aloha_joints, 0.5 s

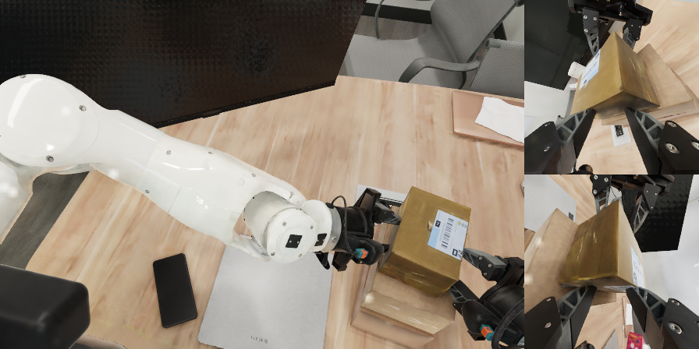R joints -143 -39 153 -100 6 -41 50, 344 -473 256, 78 44 -45, 53 -6 85, 45. L joints -19 -105 27 -86 -67 19 11, 372 -357 260, 36 -78 -52, -64 20 -74, 45. Camera 33 -205 839, 57 14 -81, 24 -97 0
[-0.336, -1.837, 0.470, -1.495, -1.175, 0.329, 0.193, 0.57, -2.489, -0.680, 2.665, -1.748, 0.110, -0.718, 0.877, 0.57]

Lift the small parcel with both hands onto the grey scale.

[-0.357, -1.807, 0.400, -1.510, -1.156, 0.368, 0.143, 0.57, -2.513, -0.656, 2.738, -1.772, 0.187, -0.687, 0.938, 0.55]
